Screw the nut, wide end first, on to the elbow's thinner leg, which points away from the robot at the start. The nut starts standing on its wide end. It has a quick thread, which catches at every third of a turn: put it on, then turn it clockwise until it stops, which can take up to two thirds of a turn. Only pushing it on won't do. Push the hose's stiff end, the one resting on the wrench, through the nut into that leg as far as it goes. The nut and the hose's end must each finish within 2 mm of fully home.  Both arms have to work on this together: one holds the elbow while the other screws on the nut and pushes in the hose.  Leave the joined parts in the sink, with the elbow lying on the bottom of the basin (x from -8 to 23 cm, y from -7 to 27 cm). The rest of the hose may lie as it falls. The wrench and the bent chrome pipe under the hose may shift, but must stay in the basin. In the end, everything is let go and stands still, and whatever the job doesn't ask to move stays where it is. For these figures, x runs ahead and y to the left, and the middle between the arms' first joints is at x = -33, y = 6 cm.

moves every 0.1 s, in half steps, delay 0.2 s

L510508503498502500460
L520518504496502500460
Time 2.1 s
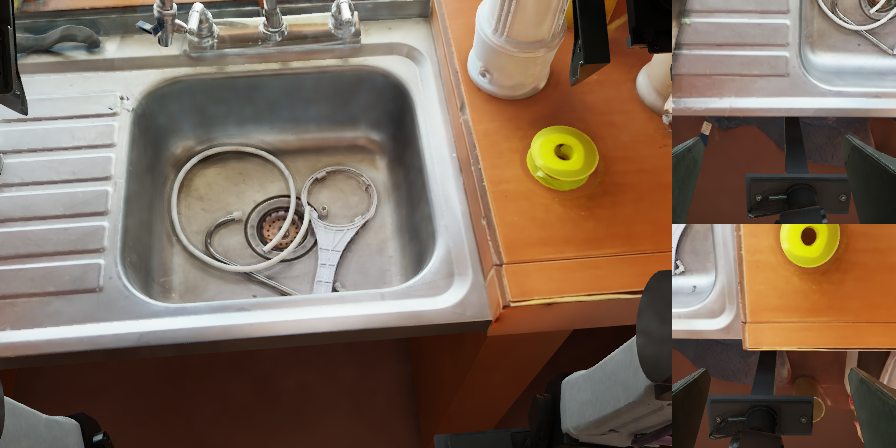C560 R561614351495589545600501508087 L423613341495587549599500511087

L538536507492504501461
L553546512492506501482
L543534510494502502490
L542532505496500504500
L545536510496500504500
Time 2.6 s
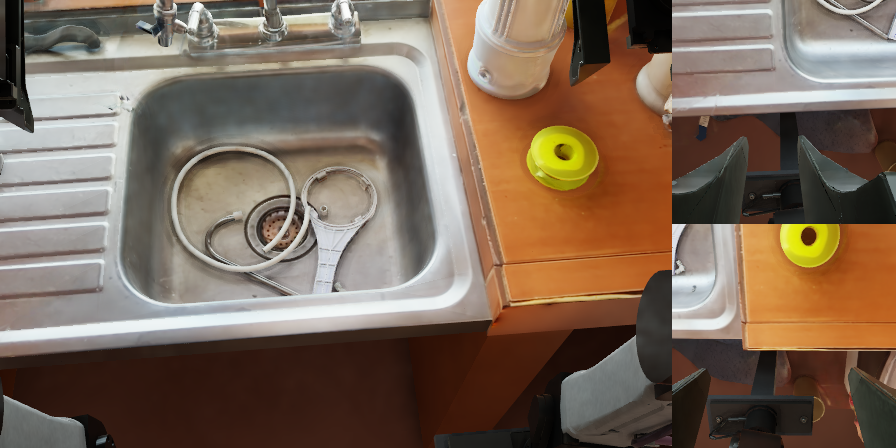C560 R561614351495589545600501508087 L431621342499591541600499504031

L557546511492504503500
L540530507
L539534511496500504500
L545544516492500503500
L557556517488502503500
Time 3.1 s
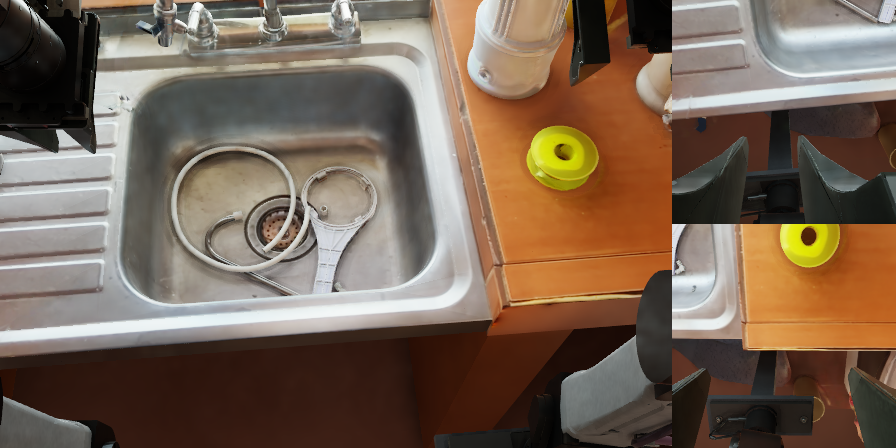C560 R561614351495589545600501508087 L441629343500593537600500500031

L539544513492500503500
L539544511492500503500
L547544514492502503500
L559556517490504503500
L541546513492500503500
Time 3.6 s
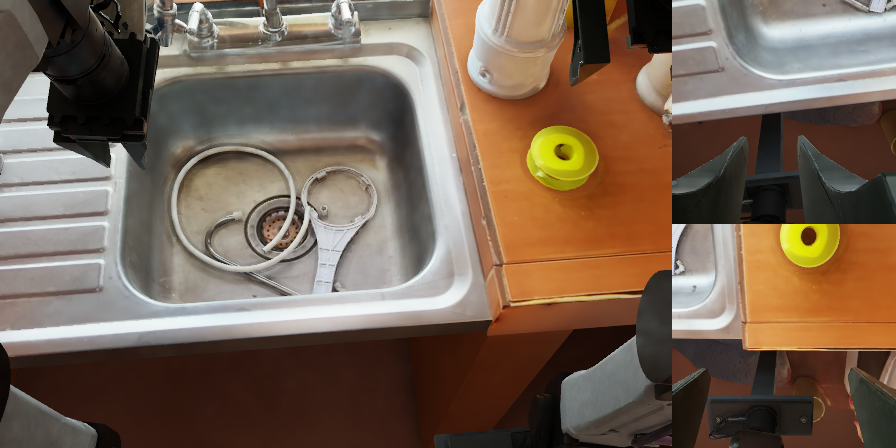C560 R561614351495589545600501508087 L452638345501596529600501495031

L541544513492500503500
L547546516492502503500
L561558517490504503500
L543544512492502503500
L543544510492502503500
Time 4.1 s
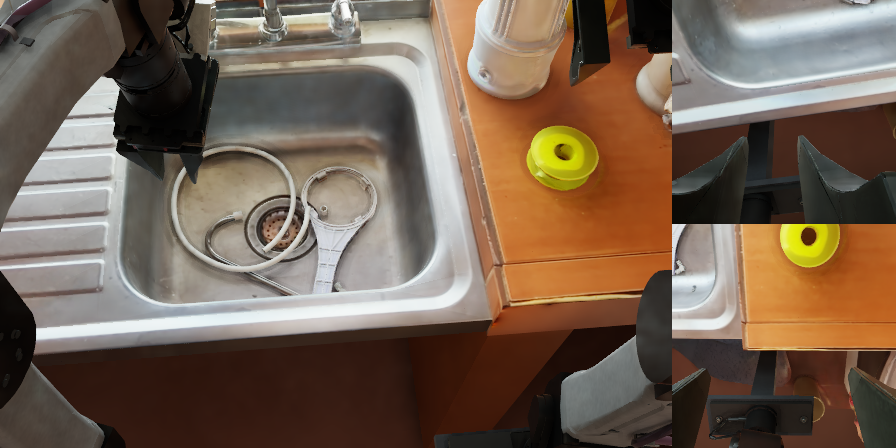C560 R561614351495589545600501508087 L462649347501598521599501490031

L549546514492504503500
L563558517490506503500
L547542516494504502500
L550534522498502500500
L558532527498504498500
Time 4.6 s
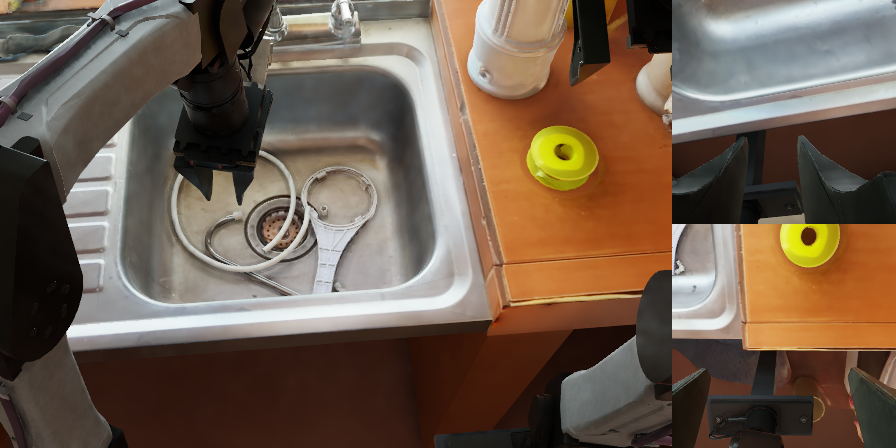C560 R561614351495589545600501508087 L472661347499600510599503485031

L574544528494506498500
L556534523496504498500
L556534523498502496500
L562534527498504494500
L576548528496506496500
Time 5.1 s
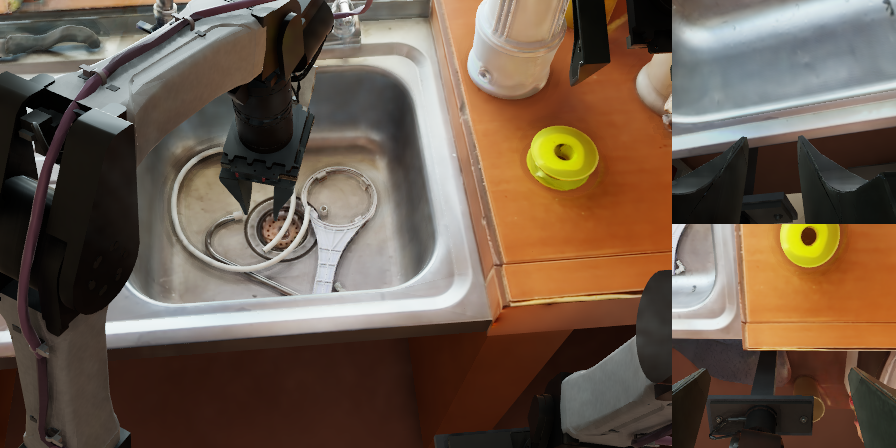C560 R561614351495589545600501508087 L480669349497600503598504481031

L559536519496504496500
L553542514498502496500
L553546518500502494500
L559556519500502494500
L553570510
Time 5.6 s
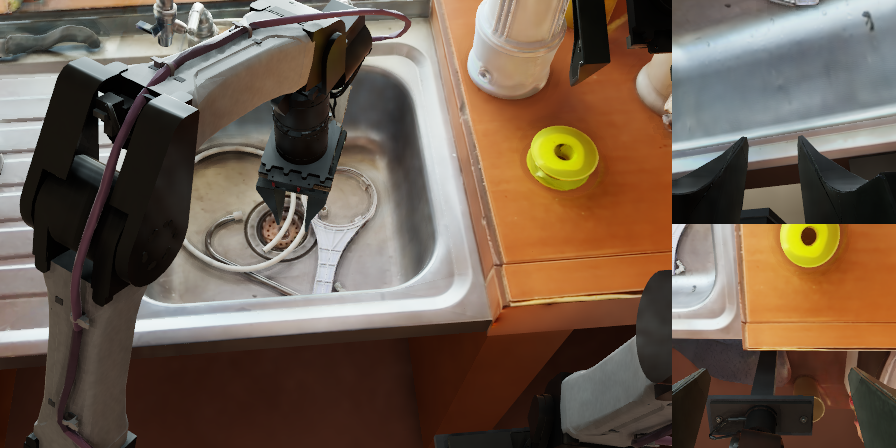C560 R561614351495589545600501508087 L489679352497600499597503477031

L548574508
L542572503
L535580493
L529588484
L525588484494498502500
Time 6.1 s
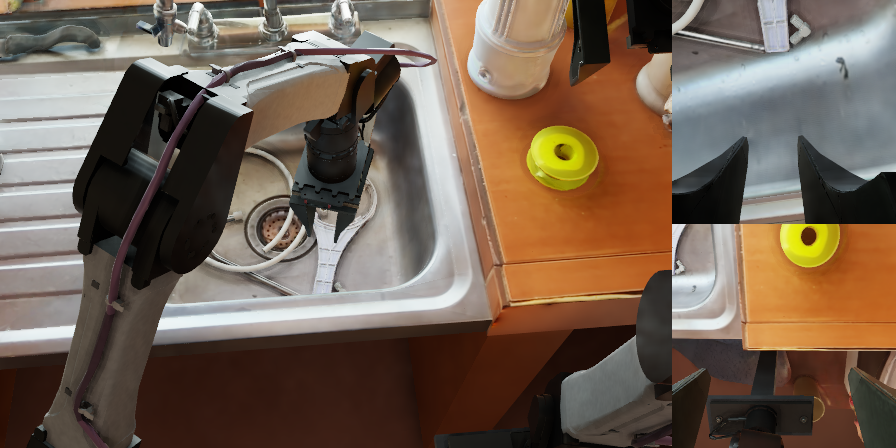C560 R561614351495589545600501508087 L497694354499600501597501476031

L517564485494498502500
L517552487
L519544491
L519546491
L515544487
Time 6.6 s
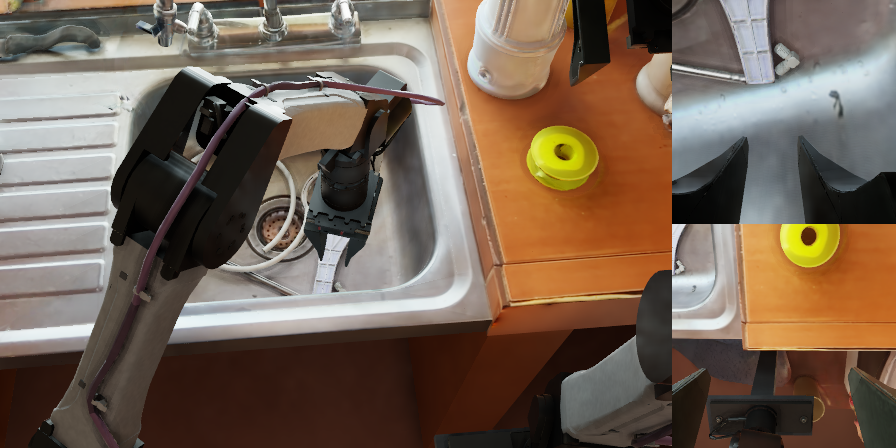C560 R561614351495589545600501508087 L500706353498600500597501476031

L513538489
L511530489
L511528491
L511528491
L511530489
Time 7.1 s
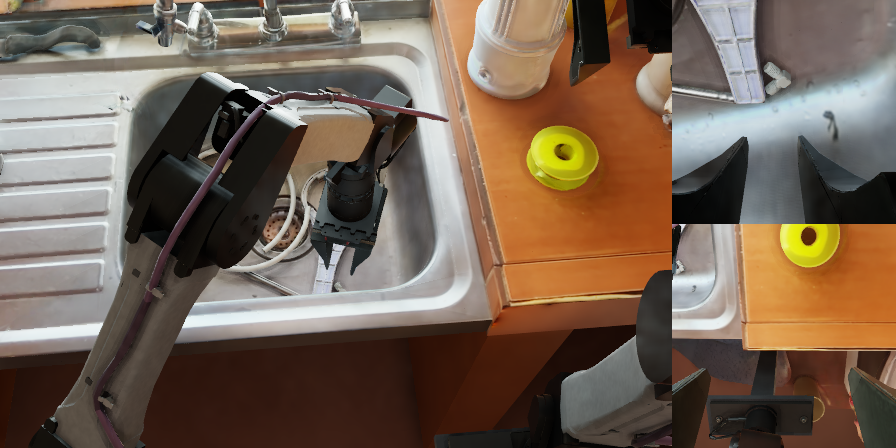C560 R561614351495589545600501508087 L501711353498600500597502477031

L511530489
L511526491
L509520491
L509516493
L509512493
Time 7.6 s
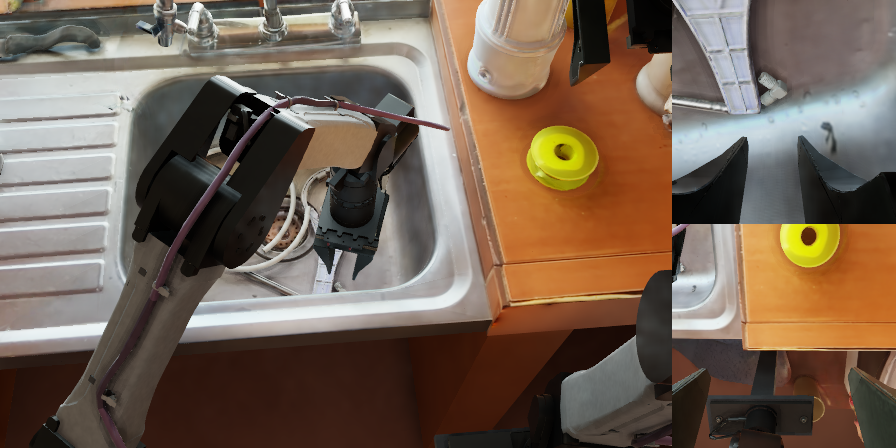C560 R561614351495589545600501508087 L502714352498600499597502477031

L509512493
L509512493
L505510492
L502508494
hold
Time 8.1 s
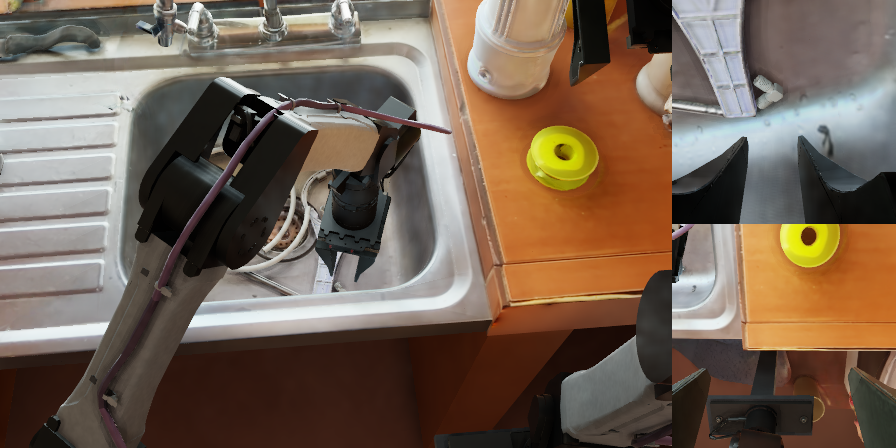C560 R561614351495589545600501508087 L503716352498600499597501477031

hold
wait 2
L502514500
L502526498
L502534496
L500532496
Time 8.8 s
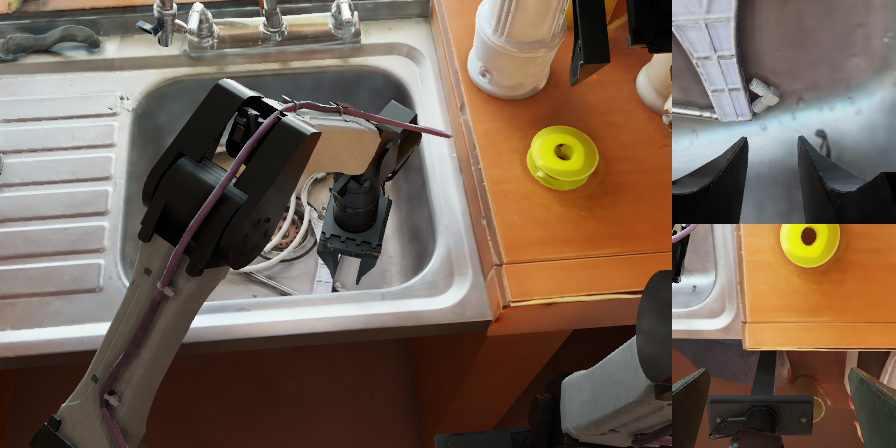C560 R561614351495589545600501508087 L503718352499600499597501477031

L500520498
L500514500
L500512502
L500508500
L500510500
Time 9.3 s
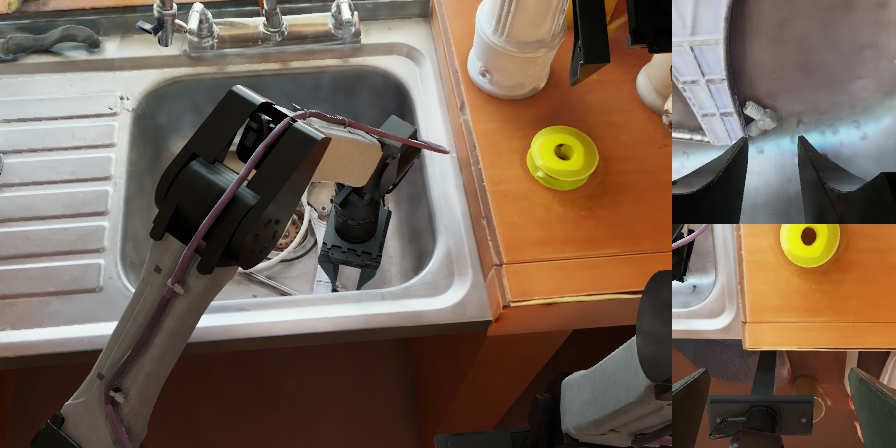C560 R561614351495589545600501508087 L504723351499600499597501477031

L500512500
L500512502
L500512500
L500510502
L500506502
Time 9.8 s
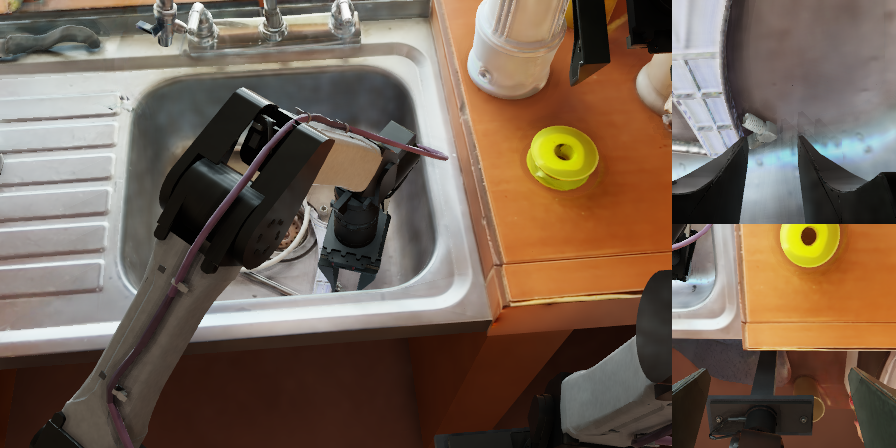C560 R561614351495589545600501508087 L503725351498600498597501477031

hold
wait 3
L504500504
L508502505500496500500
L513502509502490500500
L519500516502484498500
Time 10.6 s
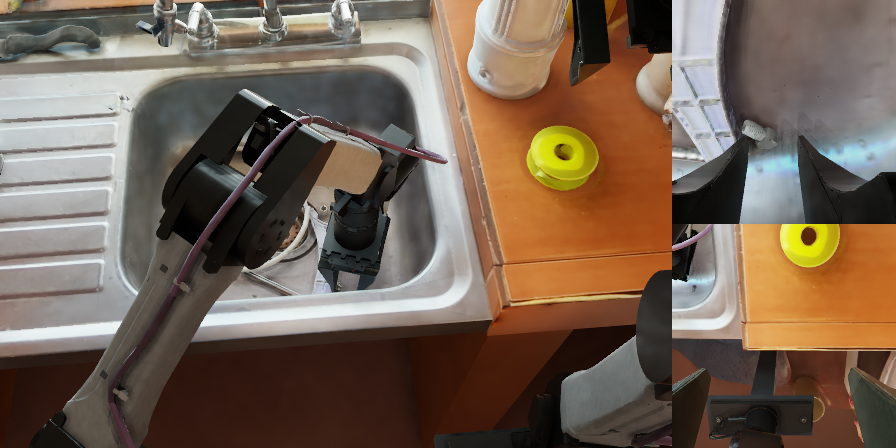C560 R561614351495589545600501508087 L503727350498600498597501477031

L526494526504476498500
L530492530504470498500
L529492532504466498500
L527490532504464498500
L523492532504466498500
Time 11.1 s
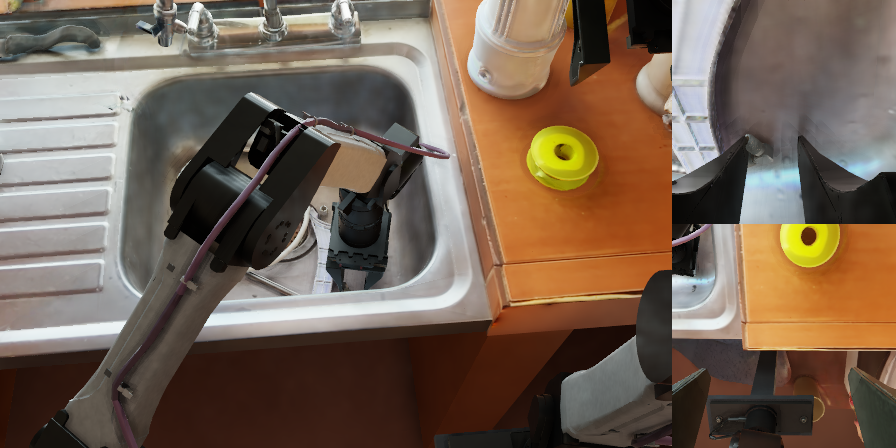C560 R561614351495589545600501508087 L507728353499600499600501490031

L522492530504468500500
L514492523502476500500
L507492519502484500500
L501486514502492500500
L501480514
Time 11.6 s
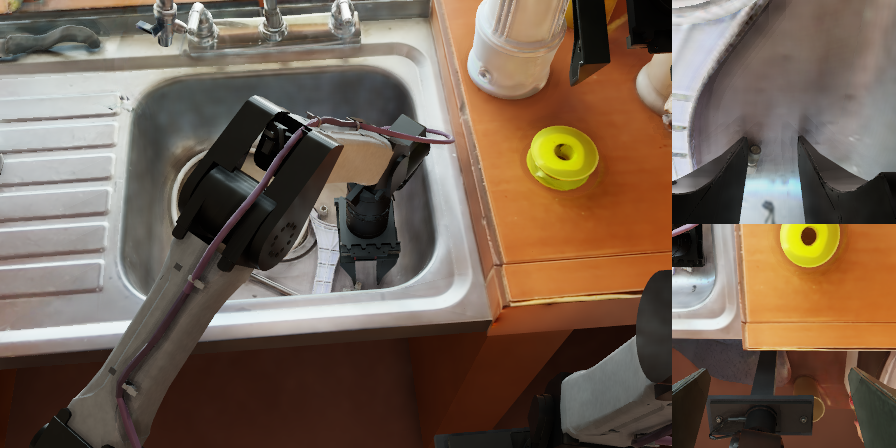C560 R561614351495589545600501508087 L511728356499600499600501506031

L499474512502496500510
L499466514504496498510
L495464510506494498506
L492462503506494498500
L490460499506494498500
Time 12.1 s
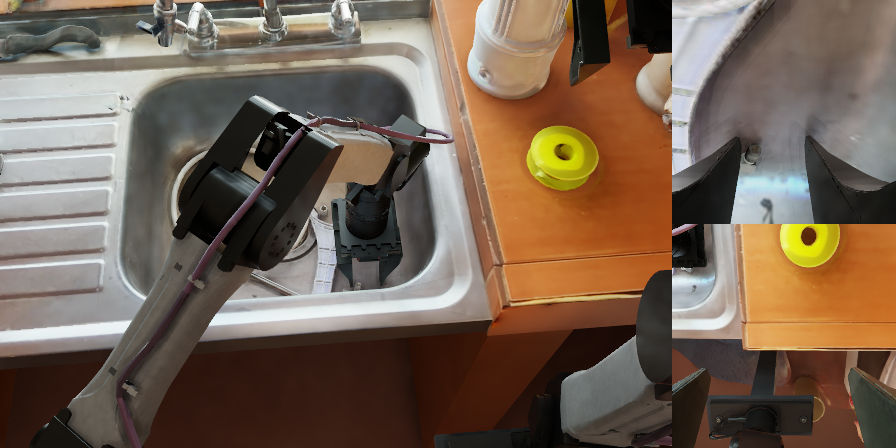C560 R561614351495589545600501508087 L510728355498600498600502508040

L495460510508494499500
L497456512510494497500
L497454514510492497500
L495452512512492497500
L500454520512494497500
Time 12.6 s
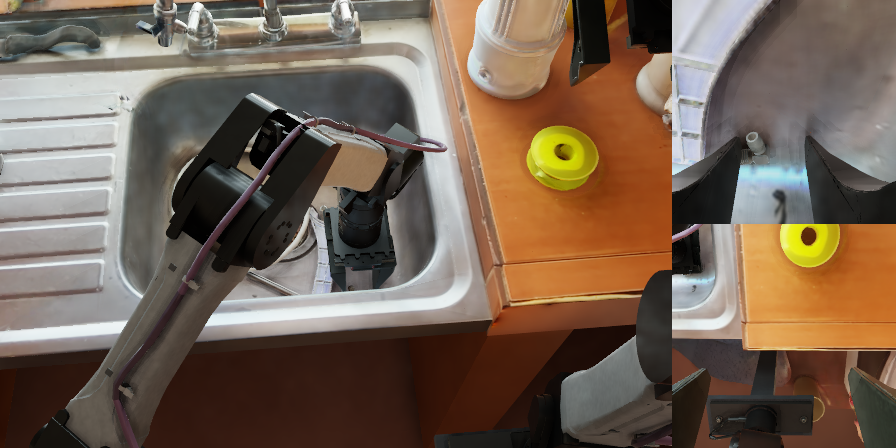C560 R561614351495589545600501508087 L507728351497600496599503511040

L504456524512496497500
L506458527512498497500
L504458526512498497500
L504458528512498497500
L504458528512498497500
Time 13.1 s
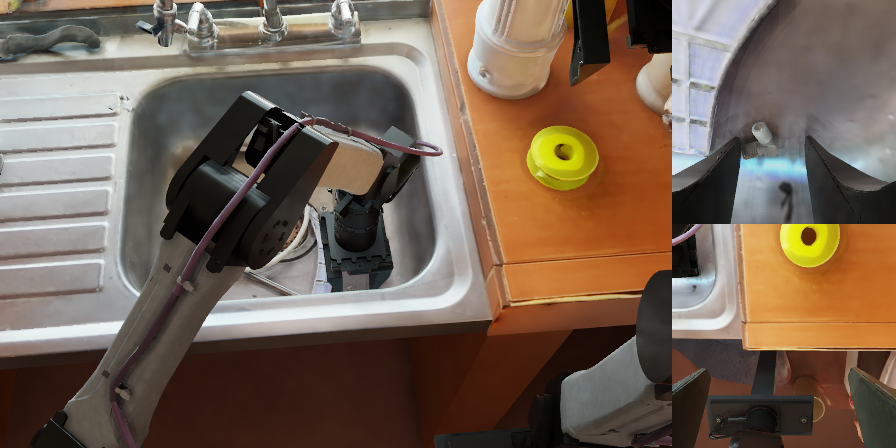C560 R561614351495589545600501508087 L507728350497600496599503513040

L506462525510498497500
L501478516506498498500
L496494506
L494504502
L494504500
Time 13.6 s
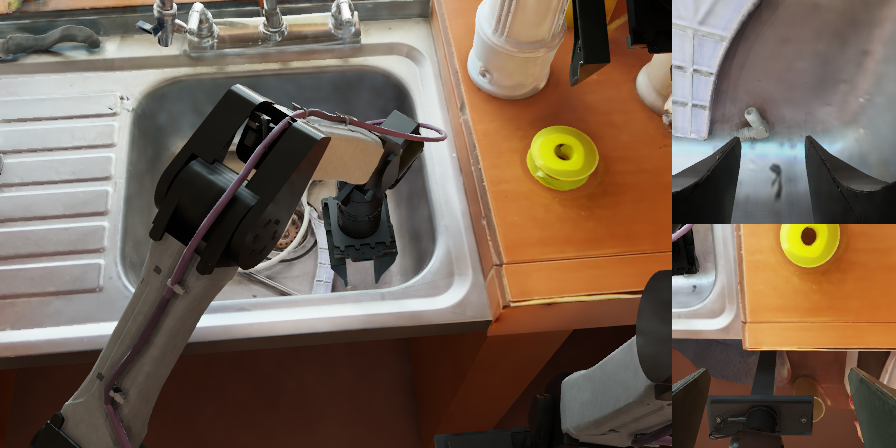C560 R561614351495589545600501508087 L508722353499600502599500513040

L496504500
L496504498
L498504498
L498504498
L498504498
L500504498
L500504498
L500504498
L500504498
L500504498
L500504498
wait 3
L499504492496498504500
L495504488492498505500
L495504486490496505500
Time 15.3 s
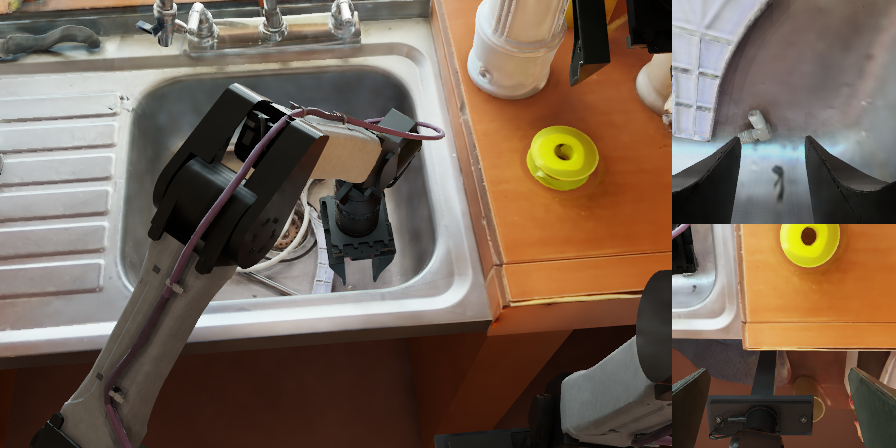C560 R561614351495589545600501508087 L507722353499600501599501514040

L499506488490496503500
L499508486488494503500
L503508488490494503500
L505512490492496501500
L506514495492496499500
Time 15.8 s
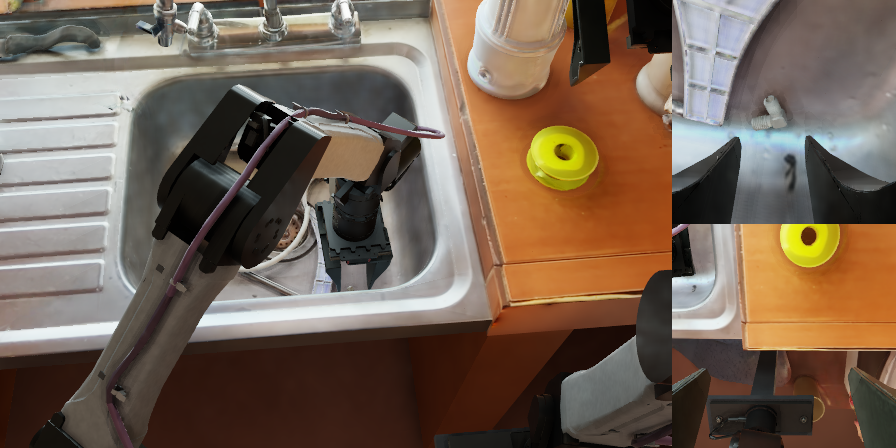C560 R561614351495589545600501508087 L505722350494600494599507516040

L506510496494498498500
L506508496
L506504498
L506504498
L506504498
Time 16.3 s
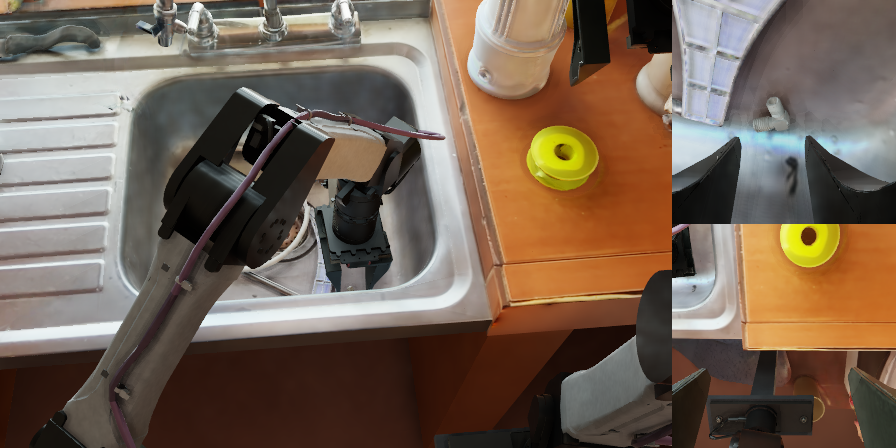C560 R561614351495589545600501508087 L505723349493599491598508517040

L506504498
L504504498
L504504500
hold
hold
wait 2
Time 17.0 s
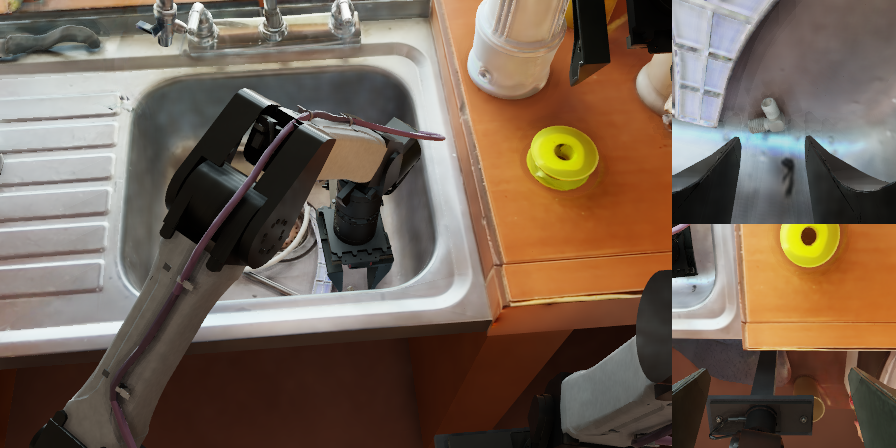C560 R561614351495589545600501508087 L506723349494599490598508517040

L500504498
L502510494
L502510494
L501516492
L502518494
L502516494
L504510496
L504506496
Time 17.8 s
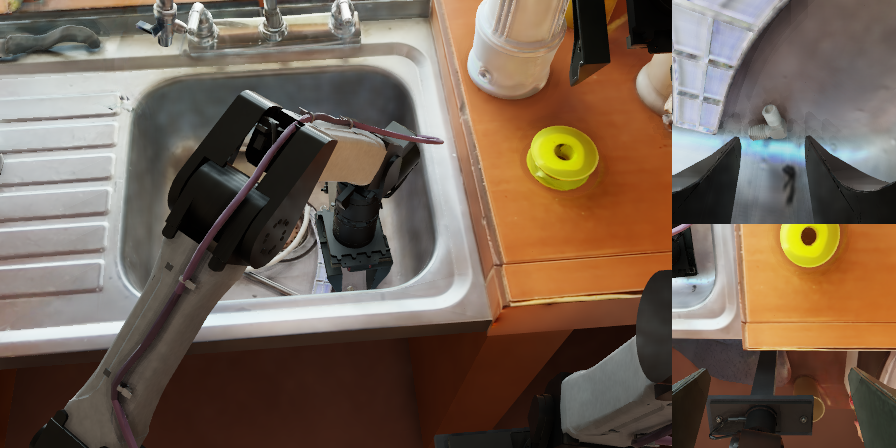C560 R561614351495589545600501508087 L505726348493599489598509518040

L504504498
L504504498
L504504496
L504502496
L500502494
L500502496
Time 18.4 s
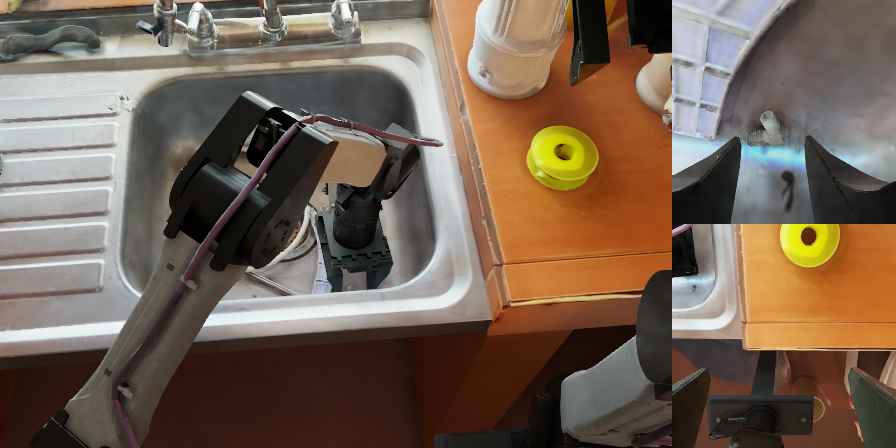C560 R561614351495589545600501508087 L506726349494599490598508518040

L498502496
L498502496
L498502496
L498502496
L498502496
L498502496
L498502496
L498502496
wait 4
L502496500
L502492500
L504480504
L505470506
L511452513
L518434524
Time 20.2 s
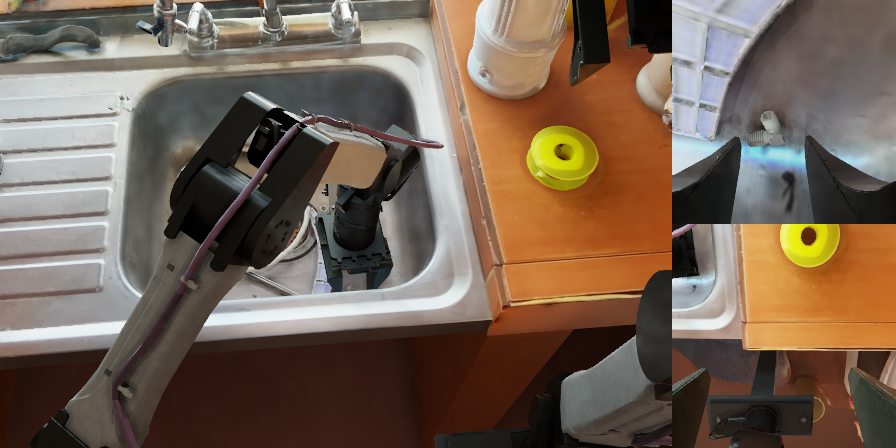C560 R561614351495589545600501508087 L505726348493599489598509518040

L527424534508498495500
L531420539511498493500
L527432536511498493500
L525440534513498491500
L523446532513500491500
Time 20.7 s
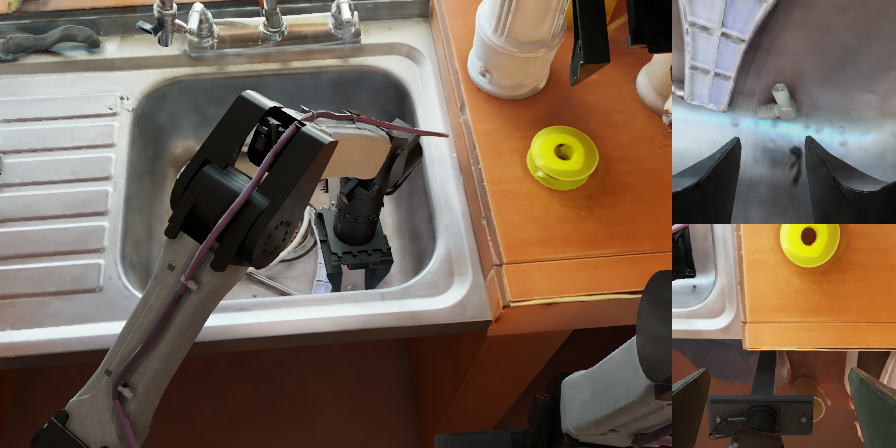C560 R561614351495589545600501508087 L505721347490598485598513517040

L522448530513500491500
L522448530513500491500
L522448530513500491500
L520454528511500491500
L514468519506500495500
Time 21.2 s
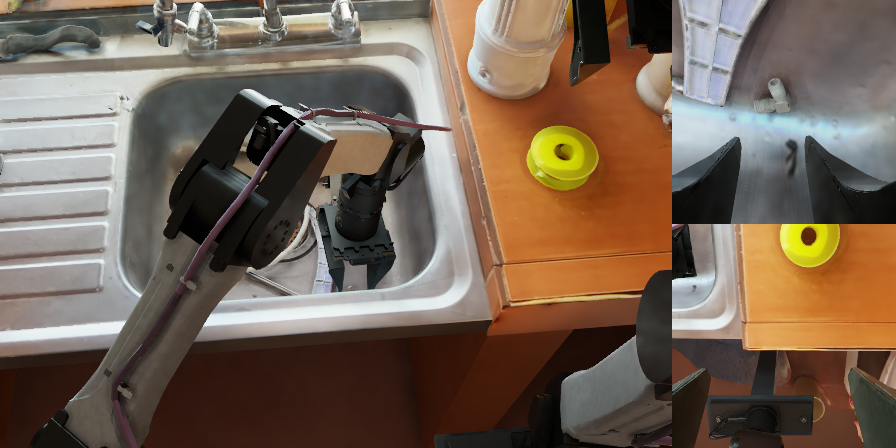C560 R561614351495589545600501508087 L506720348491599486598511518040

L505488506
hold
L496506496
L496506496
L496506496
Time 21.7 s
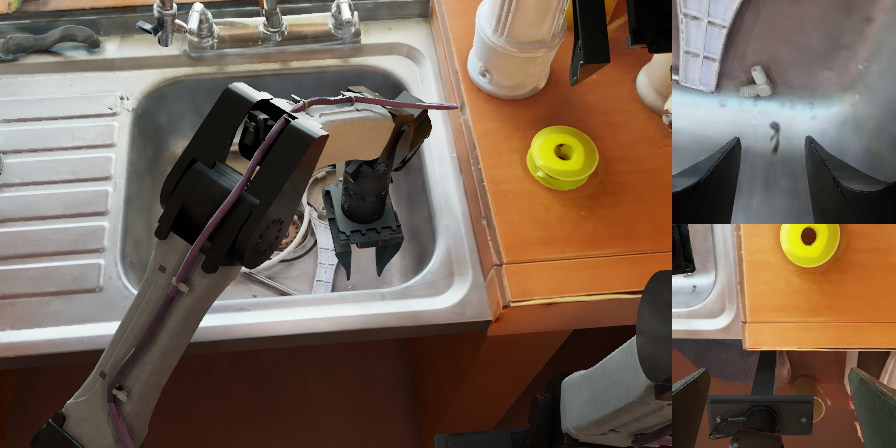C560 R561614351495589545600501508087 L508714352494599491598507518040

L498506496
L496506496
L496506498
L498506498
L498504498
L498504498
L498506498
L498504498
L498504498
L498504498
L498504498
L498504498
L492514495
L487522491
L483532487
L481532486
L485528491
L483528489
L485526491
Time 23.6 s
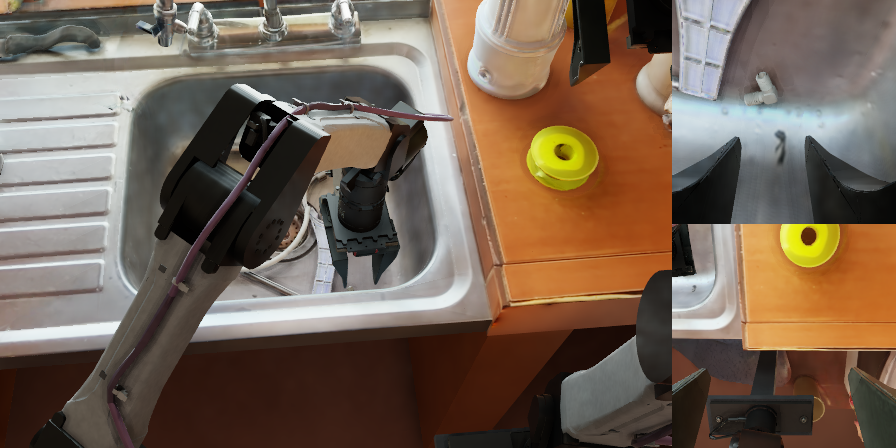C560 R561614351495589545600501508087 L507718350494599491598508518040

L487528491
L489530493
L489532491
L485530489
L485526489496502504500
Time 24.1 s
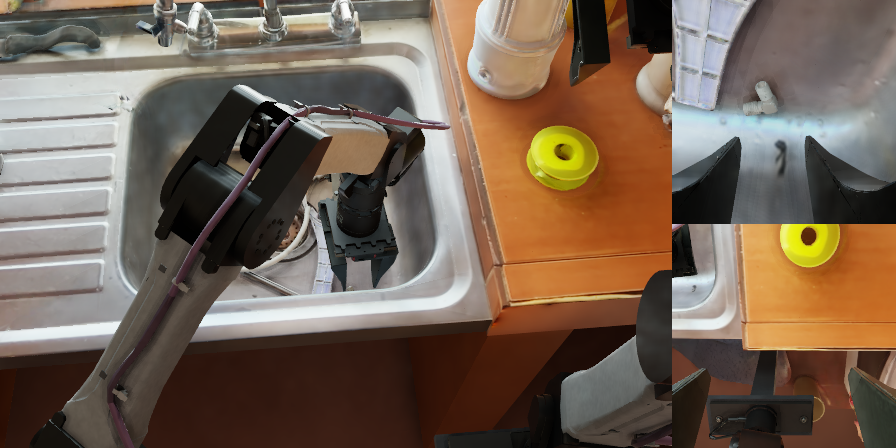C560 R561614351495589545600501508087 L507720350495600492598506518040

L487520491
L487520491
L487520491
L487520491
L489516493
L492510495
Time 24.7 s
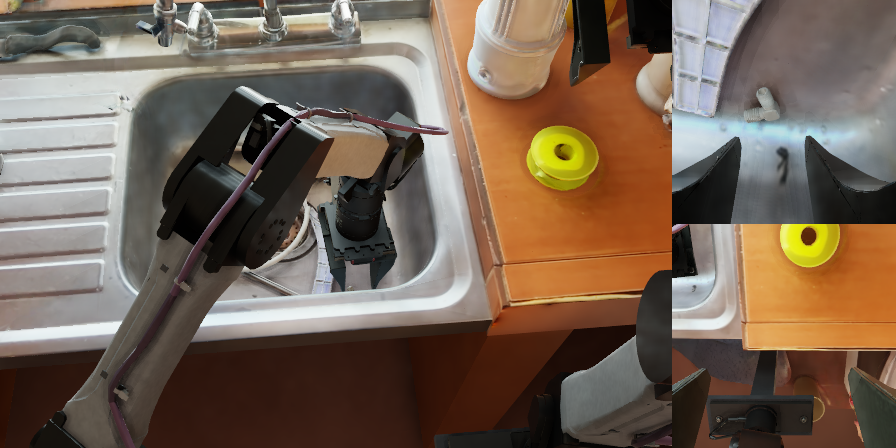C560 R561614351495589545600501508087 L507721349494599491598507518040

L496502502
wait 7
L504504500
L508506501
L508512501
L508514501
L510514503
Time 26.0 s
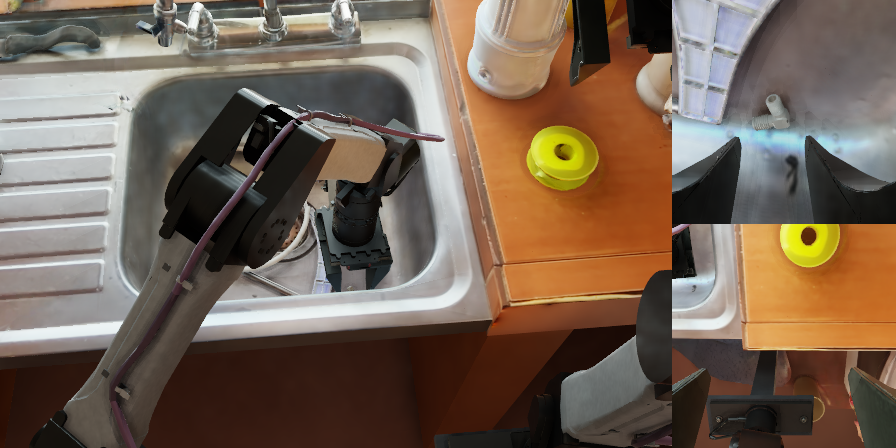C560 R561614351495589545600501508087 L505724348493599489598509517040

L510512505
L510508505
L510504505
L512500505
L511498507
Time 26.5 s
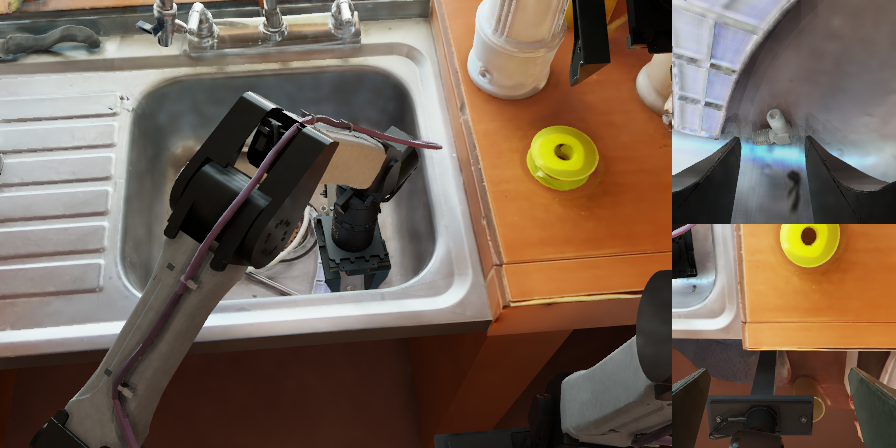C560 R561614351495589545600501508087 L505727348493599489598509517040

L511498507
L509498507
L506498504
hold
hold
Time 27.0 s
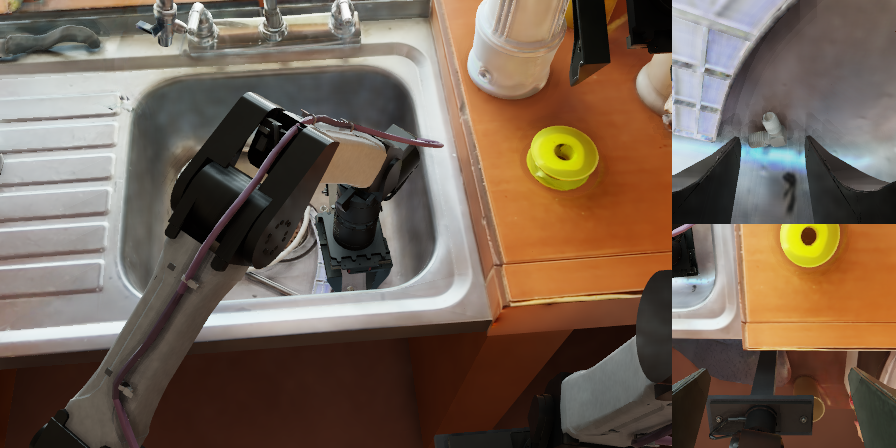C560 R561614351495589545600501508087 L506726349493599490598508517040

hold
L502500498500498500460
L502500498500498500460
L500500498500498500482
L500500498500500500482
L500500498500500500482
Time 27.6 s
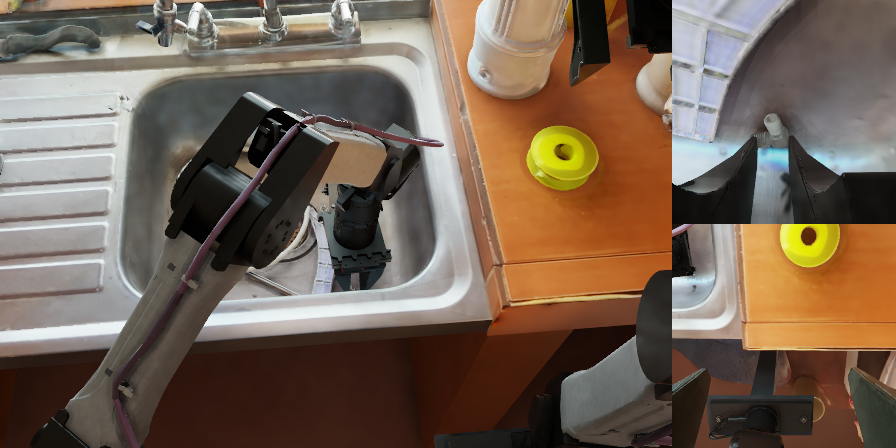C560 R561614351495589545600501508087 L506726349494599490598508518019

L498494500500502500490
L496488504
L497488518500512500490
L498490530500518500490
L498492530500518500490
L489502515500514502490
L483510507498512504490
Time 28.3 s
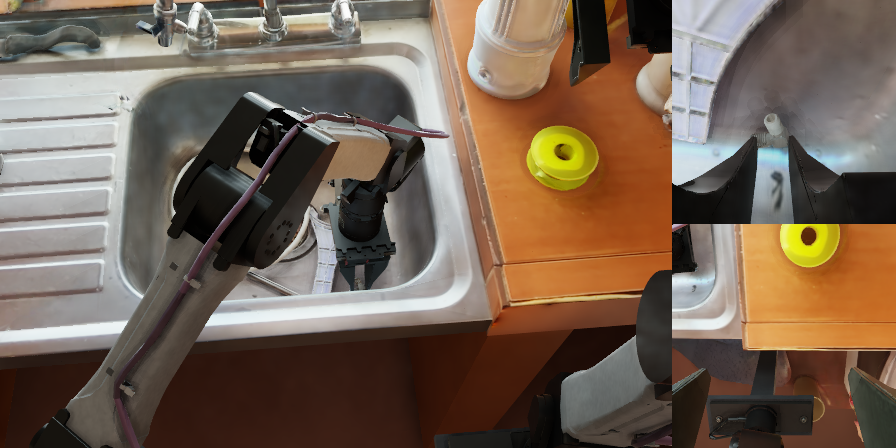C560 R561614351495589545600501508087 L508725353495600492599506514019

L483508507498508504490
L483504507498506504490
L484498505500504504522
L486498505500502504522
L484498505500502504518
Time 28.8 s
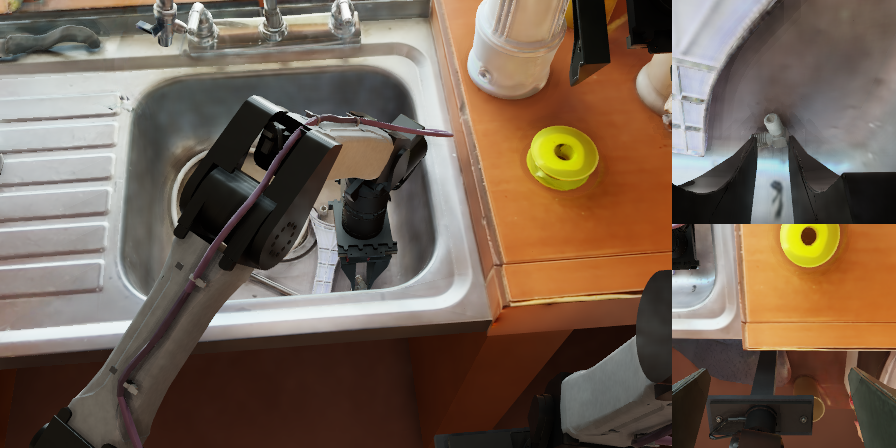C560 R561614351495589545600501508087 L508727353495599491599506510020

L486496505
L486498505
L490498505
L496498504
L498486502
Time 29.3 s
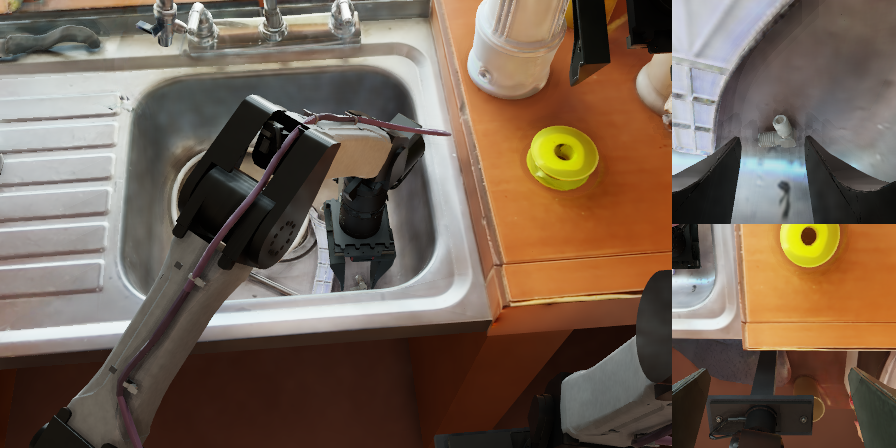C560 R561614351495589545600501508087 L506726353493599491599508509040

L502474500502498498500
L502472504508484495500
L500470506515470493500
L500464506521456492500
L503456512525450490500
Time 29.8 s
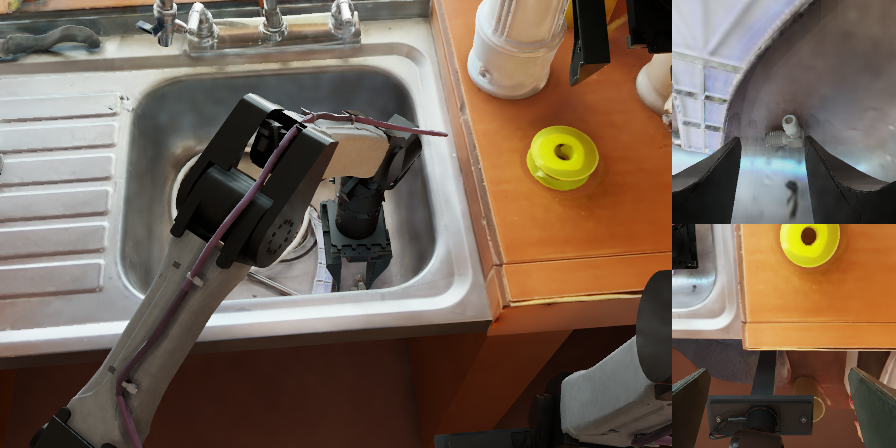C560 R561614351495589545600501508087 L505727352493599491599508512040

L505456512519462491500
L505464508510474495500
L505472506506484495500
L505476506506490495500
L505476506506492495500
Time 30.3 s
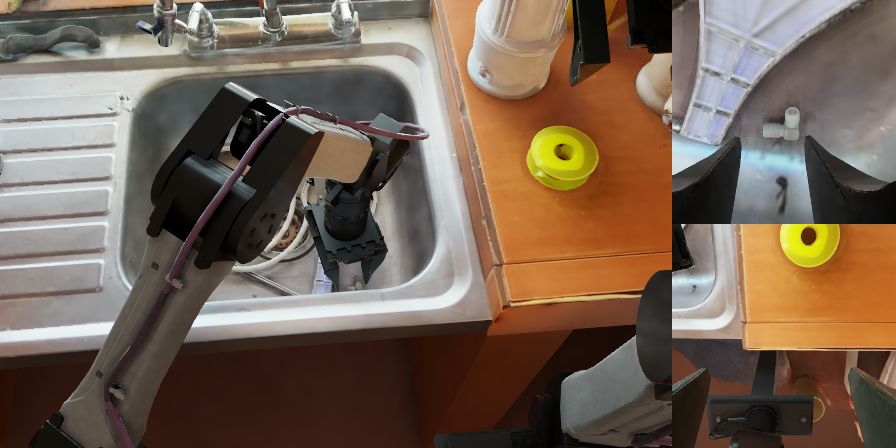C560 R561614351495589545600501508087 L504724353496600498595504531040

L507474507506494495500
L507476507504496496500
L506484504
L502494500
hold
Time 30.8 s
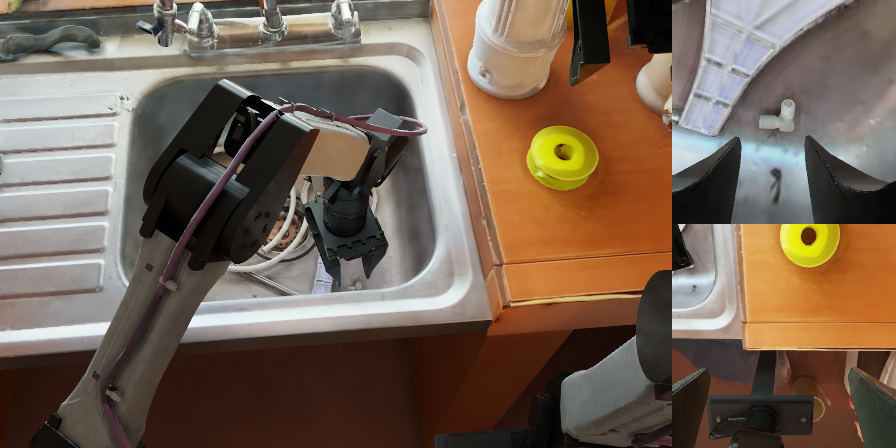C560 R561614351495589545600501508087 L505722354497600501594502534040

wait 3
L504506494500504500500
L507508491500506500500
L511512487500510500500
L511514489500510500500
L513518487500512500500
L513520485498512500500
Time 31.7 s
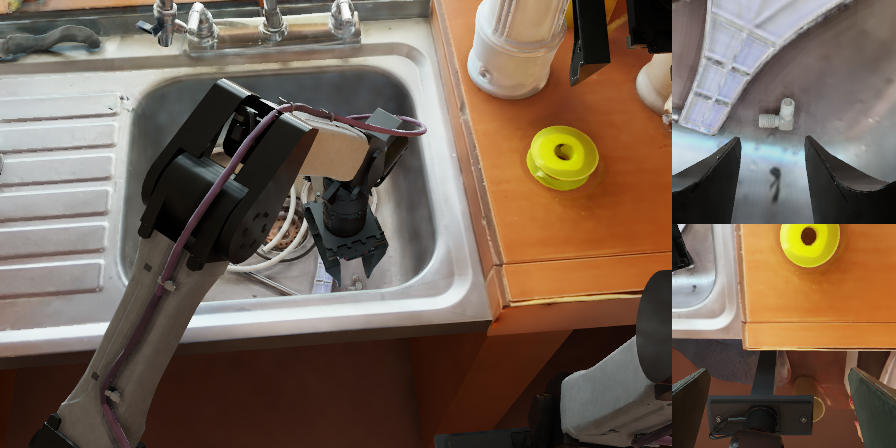C560 R561614351495589545600501508087 L505722354498600502594501534040

L509520485498512500500
L505518484498510502500
L503518484496508502500
L505518484496508502500
L505516486496508502500
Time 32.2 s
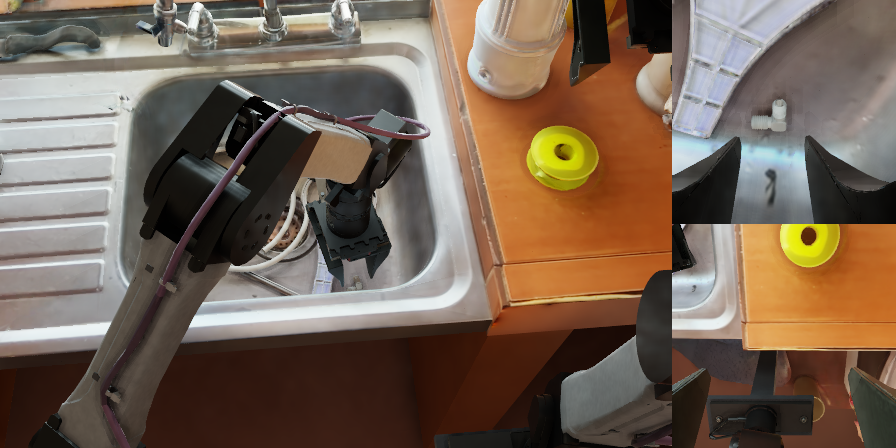C560 R561614351495589545600501508087 L506722354499600503595500532040

L505516486496506502500
L501516490
L499516492
L498514496
L500508498
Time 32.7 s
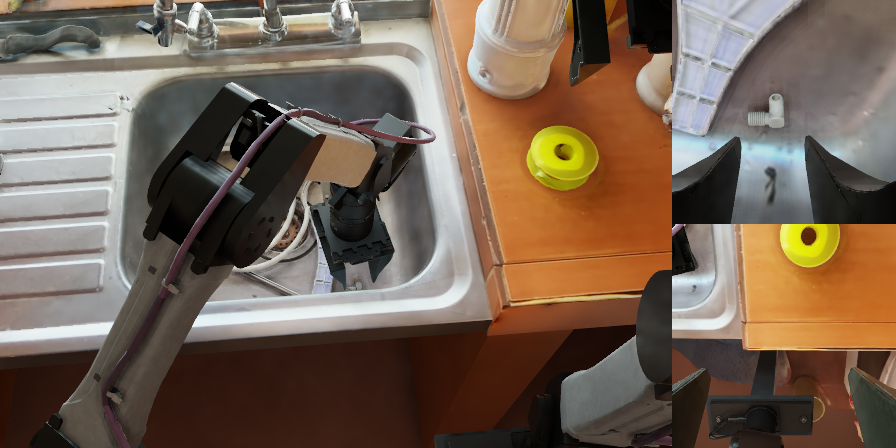C560 R561614351495589545600501508087 L507723353498600502596501529040

hold
L504496504
L504496504
L504496504
L504496504
L502496504
L502498502
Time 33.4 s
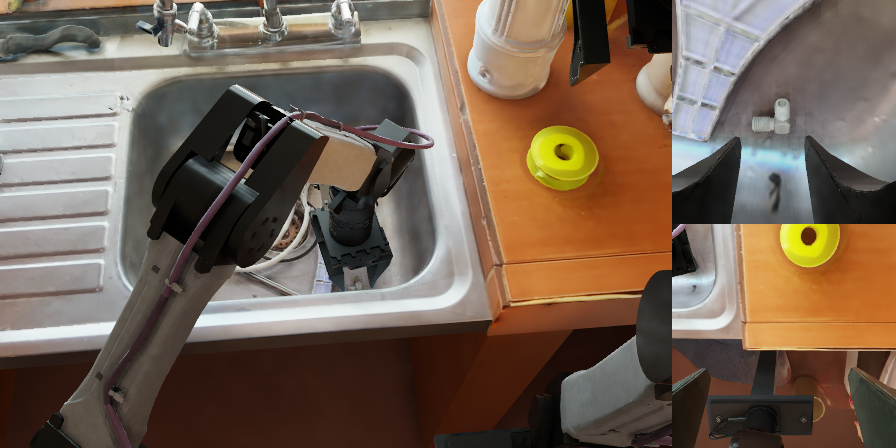C560 R561614351495589545600501508087 L507724352498600501596502529040

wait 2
L500504504
L500510504
L500510504502500500500
L498518500
L498520500
L494520498
